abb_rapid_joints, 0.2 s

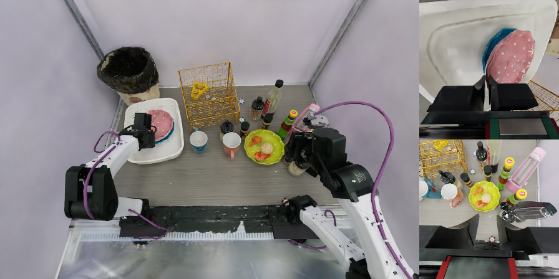R joints 16 37 54 -53 11 10, 201 -273 241, 83 4 -56, 3 -100 -3, 43. L joints -5 80 47 -30 -22 -95, 330 311 85, 45 35 -82, 87 2 48, 6. Camera -119 17 849, 51 2 -86, -1 -100 -3
T_ROB_R: MoveAbsJ [15.8,36.9,53.7,-52.8,10.7,10.3], vmax, fine, tool0;
T_ROB_R: g_MoveTo 43.0;
T_ROB_L: MoveAbsJ [-4.6,80.3,47.2,-30.1,-22.3,-95.0], vmax, fine, tool0;
T_ROB_L: g_MoveTo 6.0;

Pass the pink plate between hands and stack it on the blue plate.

T_ROB_R: MoveAbsJ [15.7,37.1,53.6,-53.9,12.6,10.2], vmax, fine, tool0;
T_ROB_R: g_MoveTo 43.6;
T_ROB_L: MoveAbsJ [-4.7,80.0,47.5,-28.1,-23.0,-96.0], vmax, fine, tool0;
T_ROB_L: g_MoveTo 0.0;
